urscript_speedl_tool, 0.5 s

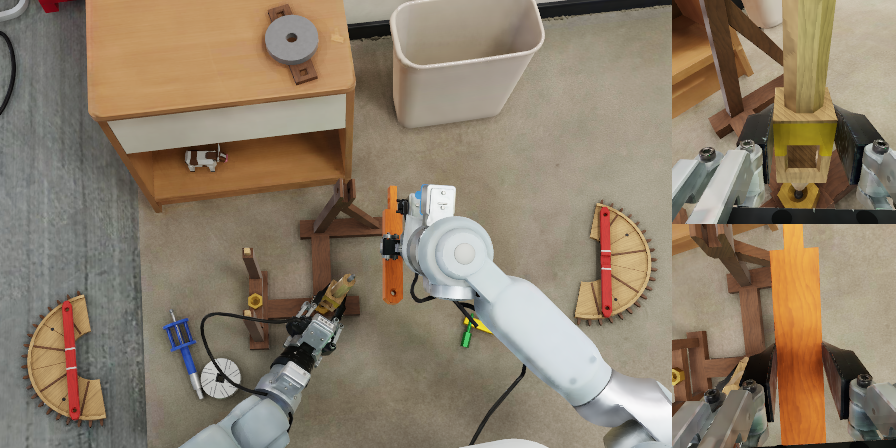R 97 1199 387, -19 93 32, 98 20 0, 30. L -1 1332 342, 41 36 84, 84 22 -50, 34. Camera 1443, 0 94 34, 100 0 0

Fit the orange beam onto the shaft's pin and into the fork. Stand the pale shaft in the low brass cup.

speedl(in_tool([0.035, -0.113, 0.021, 0.13, -0.16, -0.04]), a=5) # right
rq_move(255) # right
speedl(in_tool([0.000, 0.000, 0.000, 0.00, 0.00, 0.00]), a=5) # left
rq_move(255) # left
